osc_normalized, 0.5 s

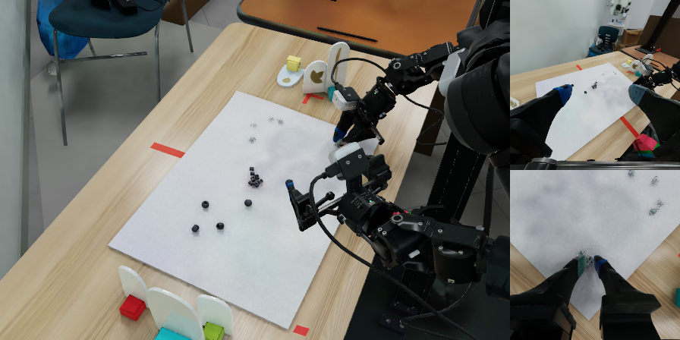R 247 -165 25, 48 43 -77, 66 -75 0, 12. L 215 114 220, 80 -57 -20, -57 -82 8, 95. Camera 58 711 870, 28 -63 -73, -91 -40 0

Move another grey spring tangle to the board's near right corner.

[-0.003, -0.002, -0.019, -0.004, 0.000, -0.005, 0.43, 0.000, 0.000, 0.000, 0.000, 0.000, 0.000, -1.00]
